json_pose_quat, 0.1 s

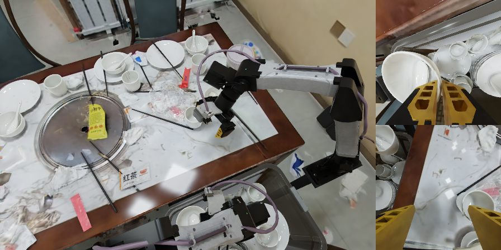R 293 -10 419, -13 51 -85, 98 22 -2, 92. L 9 118 332, 18 15 -97, -26 -94 -20, 6. Camera -9 201 1100, 43 -18 -88, -39 -92 0
{"right": {"position": [0.293, -0.010, 0.419], "rotation": [0.221, -0.602, -0.749, -0.164], "gripper": 0.092}, "left": {"position": [0.009, 0.118, 0.332], "rotation": [0.089, -0.983, 0.141, -0.079], "gripper": 0.006}}

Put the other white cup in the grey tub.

{"right": {"position": [0.330, -0.006, 0.421], "rotation": [0.208, -0.618, -0.739, -0.171], "gripper": 0.093}, "left": {"position": [-0.016, 0.095, 0.308], "rotation": [0.072, -0.986, 0.126, -0.079], "gripper": 0.000}}
